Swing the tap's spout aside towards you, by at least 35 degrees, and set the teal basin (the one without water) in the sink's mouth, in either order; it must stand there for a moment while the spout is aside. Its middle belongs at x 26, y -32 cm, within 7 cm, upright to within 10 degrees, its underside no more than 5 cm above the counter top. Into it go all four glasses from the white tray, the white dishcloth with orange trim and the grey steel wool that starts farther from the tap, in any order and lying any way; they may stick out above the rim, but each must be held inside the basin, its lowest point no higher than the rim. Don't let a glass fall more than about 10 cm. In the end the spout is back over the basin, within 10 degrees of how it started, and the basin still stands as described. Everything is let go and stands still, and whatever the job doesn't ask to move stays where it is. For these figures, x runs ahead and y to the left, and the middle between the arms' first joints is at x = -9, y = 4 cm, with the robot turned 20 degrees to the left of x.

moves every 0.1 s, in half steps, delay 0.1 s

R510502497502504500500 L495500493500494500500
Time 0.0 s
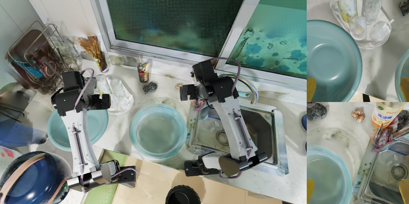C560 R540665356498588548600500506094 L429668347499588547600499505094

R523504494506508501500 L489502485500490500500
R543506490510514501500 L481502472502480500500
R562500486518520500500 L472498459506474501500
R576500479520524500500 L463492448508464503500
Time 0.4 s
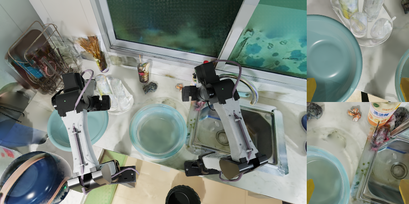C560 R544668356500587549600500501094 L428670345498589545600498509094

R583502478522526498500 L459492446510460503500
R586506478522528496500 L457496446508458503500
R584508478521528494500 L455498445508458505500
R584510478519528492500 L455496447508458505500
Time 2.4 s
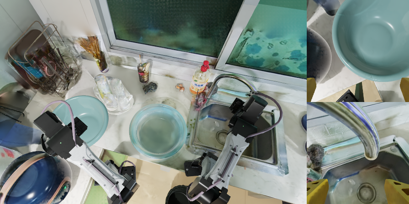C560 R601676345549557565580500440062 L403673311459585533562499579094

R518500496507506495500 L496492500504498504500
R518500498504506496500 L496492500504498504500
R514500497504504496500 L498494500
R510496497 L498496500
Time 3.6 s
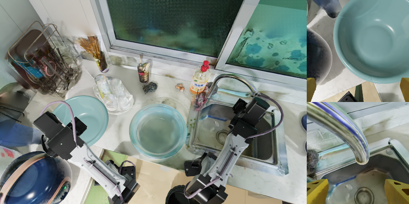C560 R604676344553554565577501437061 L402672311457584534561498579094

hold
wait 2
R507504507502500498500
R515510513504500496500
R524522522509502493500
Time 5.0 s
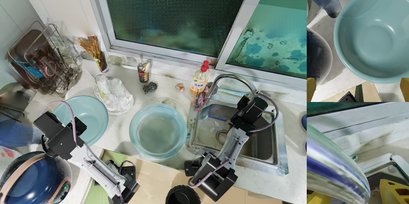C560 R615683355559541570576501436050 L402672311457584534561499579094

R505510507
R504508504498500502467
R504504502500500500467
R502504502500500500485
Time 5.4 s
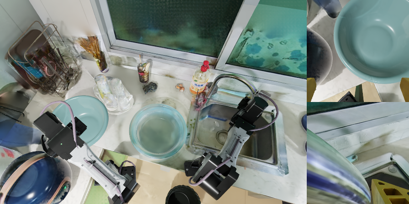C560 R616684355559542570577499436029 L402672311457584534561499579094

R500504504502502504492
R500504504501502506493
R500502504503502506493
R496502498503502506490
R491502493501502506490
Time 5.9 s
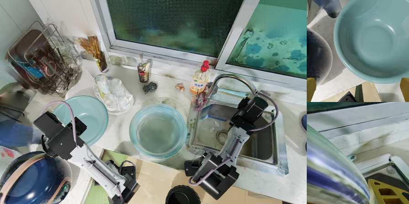C560 R616684355559541570577498436025 L402672311457584534561499579094

R481502484
R470502473
R459502464504500504490
R450502459506498505490
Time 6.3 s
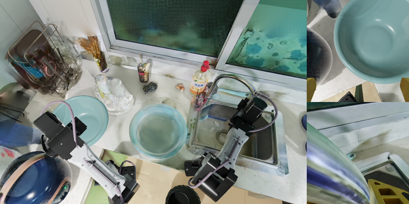C560 R614684353559542569576497436025 L402672311457584534561499579094

R442502458506494505490
R436502460504490504490
R429500463504486502490
R427500467502484500490
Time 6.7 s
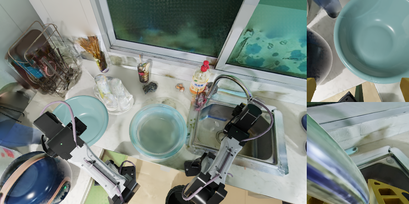C560 R607684346558542570577499436025 L402672311457584534561499579094

R423500468502480500490
R422498472502478498490
R418498478502474500504
R413496484504470500500
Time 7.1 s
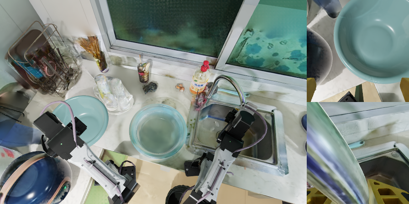C560 R596685341553543573581500442024 L402672311457584534561499579094

R409496489502462498490
R408494495500458496490
R430490497503466494490
R430490501503462494490
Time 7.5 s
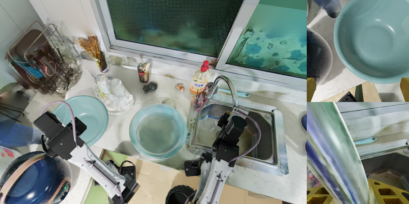C560 R586685338545542579587502450024 L402672311457584534561499579094

R425490503502458496490
R417492506502454496490
R425490505502458496490
R431490507502458496490
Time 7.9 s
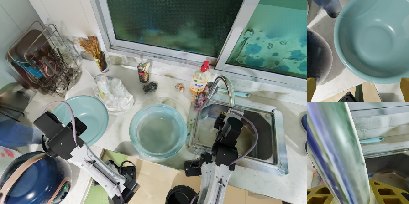C560 R581685338540542582590501456024 L402672311457584534561499579094

R431490507502458498504
R427490509502454498500
R425488509504454498490
R433488510504458498490
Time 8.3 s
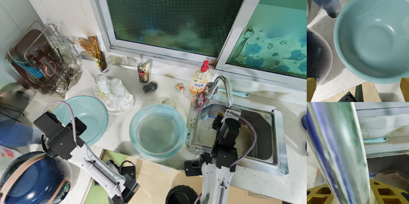C560 R578685338536542583592500460024 L402672311457584534561499579094

R431488509504456500504
R427488511504454500500
R429488511504454500500
R431488511504456500500
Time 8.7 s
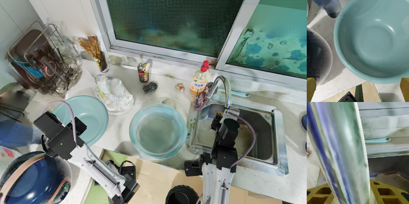C560 R576685338534542584593500463024 L402672311457584534561499579094

R437488510504458500500
R437488510504458500539
R439490510502460500540
R455488506502470496521
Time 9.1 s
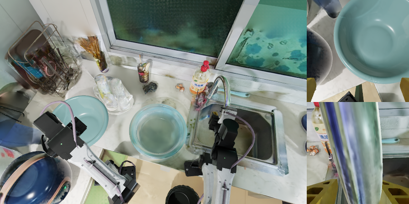C560 R572685339525542587596503472051 L402672311457584534561499579094

R478488500503484492500
R486488497501488490500
R490488497503490492500
R494488497503494494500
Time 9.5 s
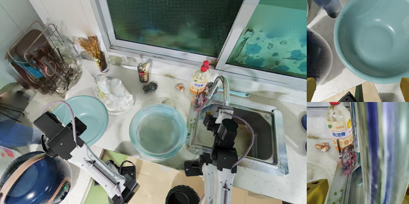C560 R568685340517542589598503480062 L402672311457584534561499579094

R498486498
R502488498
R502490498
R504494498
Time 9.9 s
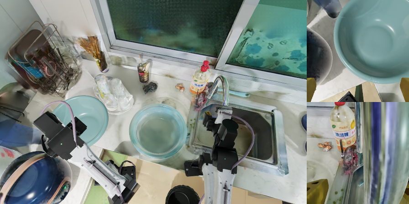C560 R567684339515541590598501483062 L402672311457584534561499579094

R504498498
R504500500
R504502500
R504502500
R504502500
hold
R501498494496502500500
R497494488490500501500
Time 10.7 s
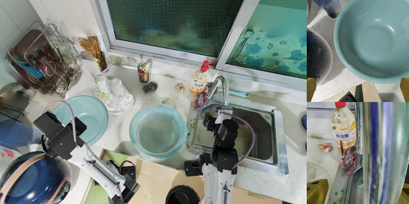C560 R567683339515541590598501483062 L402672311457584534561499579094

R496482478484500502500
R493476473478498504500
R491470469474498503500
R489468465471496505500
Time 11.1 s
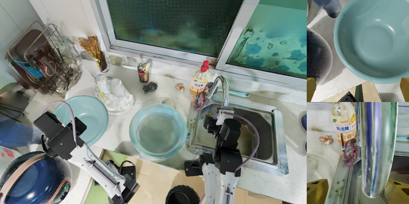C560 R566681334514551585599501483062 L402672311457584534561499579094

R481466466469494507500
R477464468469492507500
R455472486477484514500
R440482500484484523500
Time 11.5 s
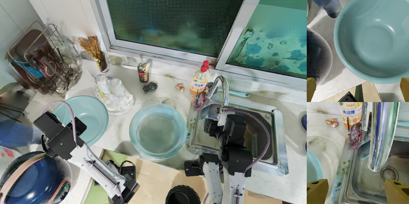C560 R561674327507566575599502489062 L402672311457584534561499579094

R427492507483484527500
R425496511481488528500
R426498513481492528500
R426500513479492526500
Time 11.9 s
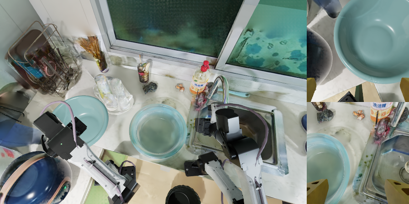C560 R548672327485571568599513507062 L402672311457584534561499579094

R423504509480494524500
R417508508478494522500
R417510508478498522500
R418512512480502520500
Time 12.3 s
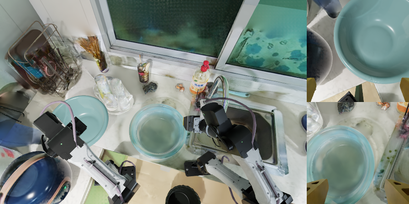C560 R534672328471576558595526515062 L402672311457584534561499579094

R417516510480504518500
R419516506481506514500
R421522506481508512500
R421522508483512512500
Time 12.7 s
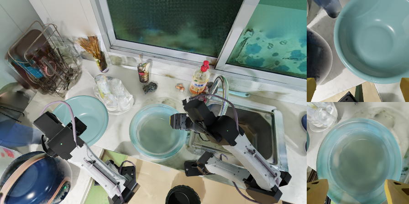C560 R520674329462579548592535515062 L402672311457584534561499579094

R423524507483512512500
R423526507483514510500
R423528507483514508500
R423528505483514508500
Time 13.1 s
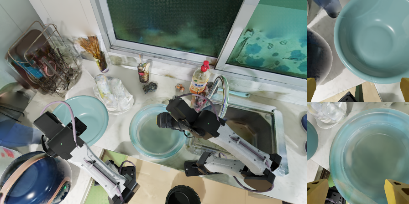C560 R506679330459581541591541510062 L402672311457584534561499579094

R423526505485514509500
R423526505485514507500
R423528505485514507500
R421528506485514507505
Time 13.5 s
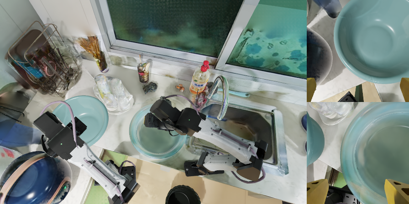C560 R492684330457583536589545503062 L402672311457584534561499579094

R421528504483512506505
R421528502483512504500
R418530500483510504500
R414530498483510506500
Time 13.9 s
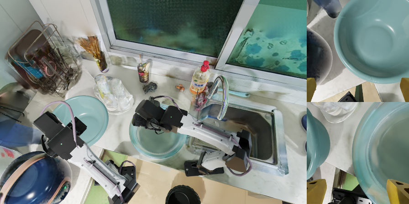C560 R479688332457585532588546495066 L402672311457584534561499579094

R418532498481510506500
R418532496482510504500
R414534496482510504500
R414534496482508504500
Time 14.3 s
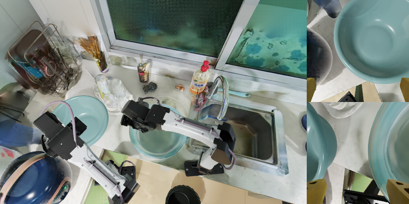C560 R466693332457586527587548488066 L402672311457584534561499579094

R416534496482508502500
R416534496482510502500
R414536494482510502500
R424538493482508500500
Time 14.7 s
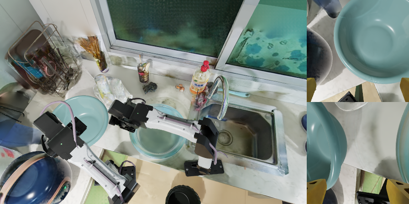C560 R452696333455587522585549481066 L402672311457584534561499579094

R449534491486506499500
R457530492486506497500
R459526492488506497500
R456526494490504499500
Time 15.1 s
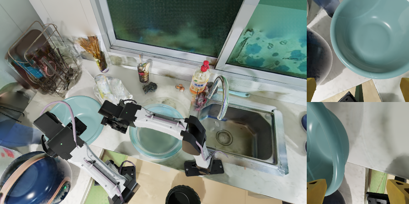C560 R442699333455588519584548475066 L402672311457584534561499579094

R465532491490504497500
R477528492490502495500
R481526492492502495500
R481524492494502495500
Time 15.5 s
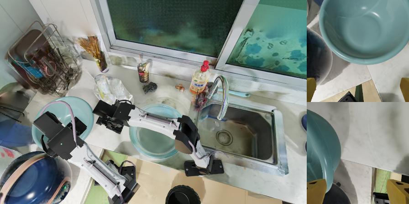C560 R437701333455588517584547472066 L402672311457584534561499579094

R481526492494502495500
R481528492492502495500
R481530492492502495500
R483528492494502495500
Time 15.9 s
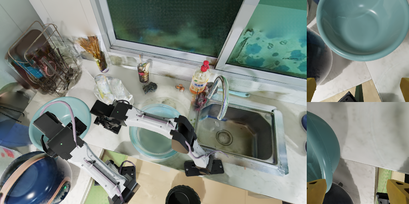C560 R434702333455588516583547471066 L402672311457584534561499579094

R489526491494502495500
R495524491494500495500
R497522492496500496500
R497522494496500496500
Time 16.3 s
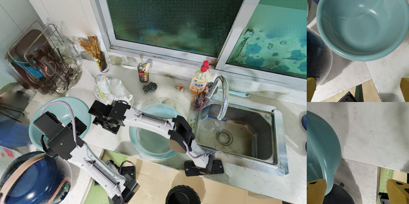C560 R433702333455588515583547470066 L402672311457584534561499579094

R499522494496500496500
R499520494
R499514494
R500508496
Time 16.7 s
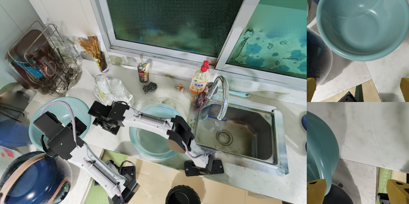C560 R433704333456589514583546469066 L402672311457584534561499579094

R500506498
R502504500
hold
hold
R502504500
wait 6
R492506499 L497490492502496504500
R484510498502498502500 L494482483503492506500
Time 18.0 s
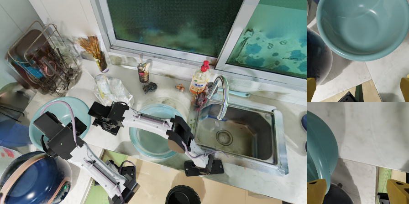C560 R433705332457589514584545469066 L402672310457584534561499579094

R466512499503498506500 L487466471507482511500
R450506497505496513500 L484450460509476515500
R438506496507496515500 L479434452512470521500
R430500499506496519500 L479428444512466523500
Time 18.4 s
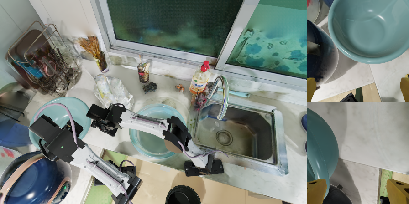C560 R428709332455588514583547471066 L399668306450581532552499585094

R426494501508496521500 L480426440512464525500
R426492501506496521500 L478426440510464525500
R427498503506496517500 L478426440510466525500
R429506503507496515500 L477426442507466527500
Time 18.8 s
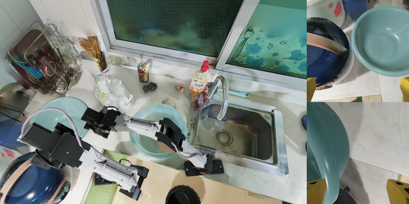C560 R417713331448584515580554474066 L395658295435572523532499595094

R451500503505498513500 L487446467504480518500
R455502506503498510500 L491452473502484516500
R455512508503500508500 L489454471502484516500
R461514506503500508500 L488462475503486514500
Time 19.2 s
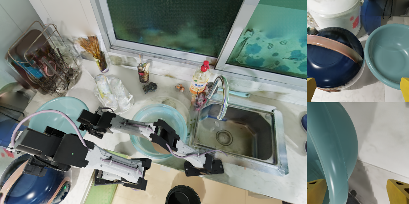C560 R410716332444581515578558476066 L392650288425565515518498598094

R467514505501498506500 L493476489501494508500
R471510505 L498486500
R471512505 L498486502
R476508504 L498486502
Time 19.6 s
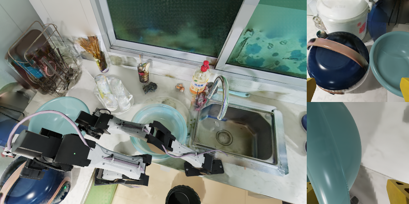C560 R405721333443581515577559476066 L391647286423562511513498599094

R482494504 L498488502
R484488502 L498492502
R482488502 L500494502
R480492504 L500496500
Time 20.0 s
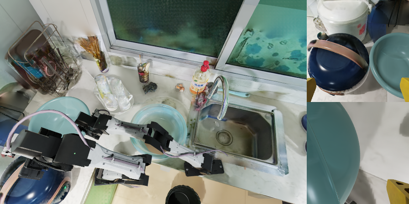C560 R403724334443581515577559476066 L391646286422561512513498599094

R482498504
R482498502
R486492503
R488484501
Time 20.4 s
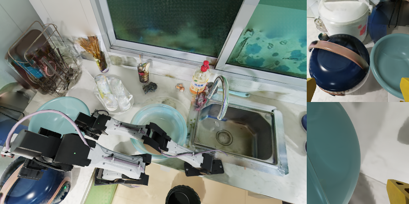C560 R402726334443581515577559476066 L391646286422561511513499599094

R490480501
R490478501503500506500
R490480501
R492482501
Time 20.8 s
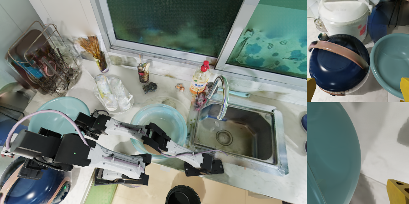C560 R401726334443581515577559476066 L391646286422561511513499599094

R492482501
R494484501
R494486501
R498490502
R498492502
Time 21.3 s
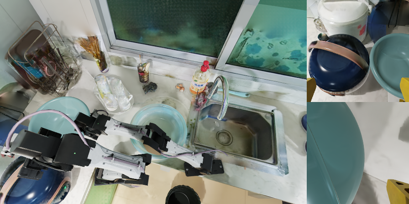C560 R401725334442580515576560476066 L391646286422561512514499599094

R500494502
R500494502
R500496502
hold
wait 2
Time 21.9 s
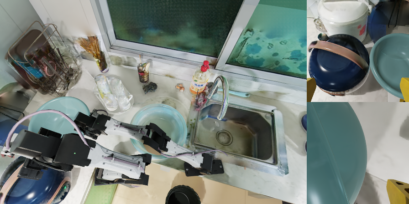C560 R400724334441579516576561477066 L391646286422561512514499599094

hold
hold
R500498500500500500460
R496496500500500500460
R496496502500500502460
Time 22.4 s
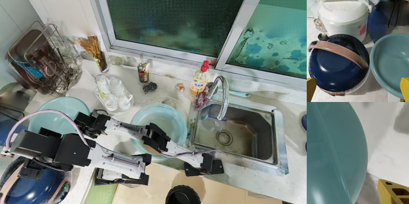C560 R400723334441579516575562477037 L391646286422561512514499599094

R496508502500500500473
R498518500498500498478
R498512502498500498478
R498502502500500500478
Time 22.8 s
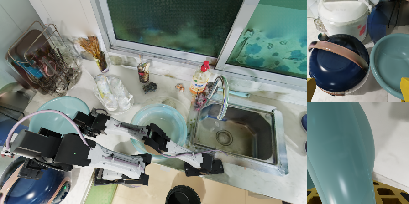C560 R399721334440578517575562477023 L391646286422561512514499599094

R500492504500500504490
R501474508501500506490
R505454511503500510490
R515426511503500512490
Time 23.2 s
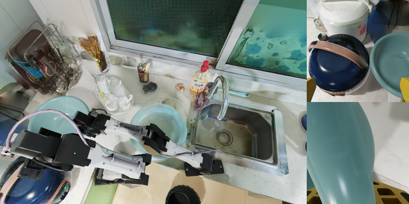C560 R398722335439577517574563477023 L391646286422561512514499599094

R521400516504500517490
R526372519506502523490
R528348519509502531490
R536334524509502533490
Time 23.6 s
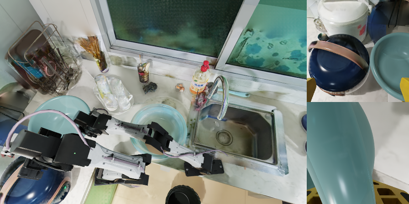C560 R401718334437576517572565478023 L391646286422561512514499599094

R532360523507502527490
R536370524508504525490
R536388522508502523490
R540394518506502521490
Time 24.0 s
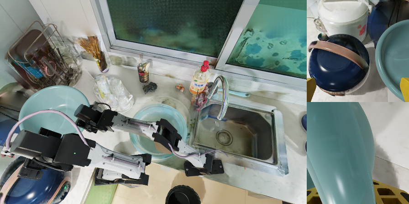C560 R404702336429568521564574479023 L391646286422561512514499599094

R533406517506502519490
R525418516504502517490
R517432514505500515490
R515444511503500512490
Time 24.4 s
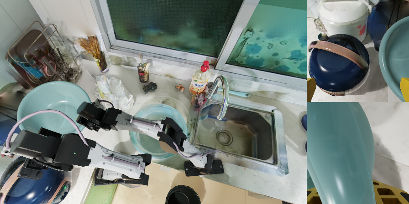C560 R406696336427564522561576479023 L391646286422561512514499599094

R515448511503500510490
R515444511503500512490
R513444511503500512490
R507454507503500510490
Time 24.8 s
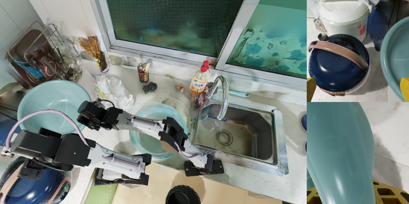C560 R408694338426563523560578479023 L391646286422561512514499599094

R504476500
R500502496
R498518496
R496520496
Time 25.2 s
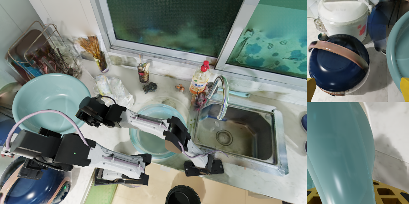C560 R409687339423559525556581481023 L391646286422561512514499599094

R496514498
R496514498
R496514498
R496512498
R498512500
R498512500
R498512500
R508510505
R517508510498502498490
R537500514500504498490
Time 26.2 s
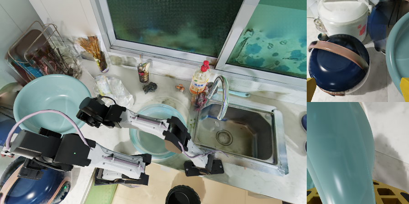C560 R409689338424560524557580480023 L391646286422561512514499599094

R554476523502508504490
R573444533503510508490
R583412538507514515490
R587400534508514519490
